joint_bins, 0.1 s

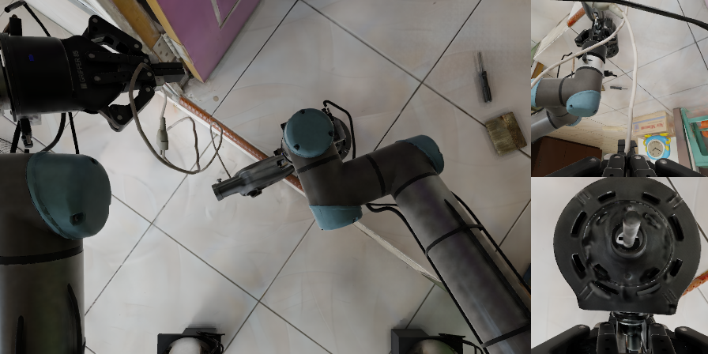R joints 111 -66 95 -120 -90 270, 528 45 267, 1 0 -100, -93 -36 -1, 28. L joints 90 -86 80 -107 -144 62, 571 224 698, 23 -81 -54, 96 28 -1, 4. Camera 412 106 1130, 8 1 -100, 1 -100 -1

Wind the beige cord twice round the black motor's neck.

128 128 128 128 128 128 0 128 128 128 128 128 128 0
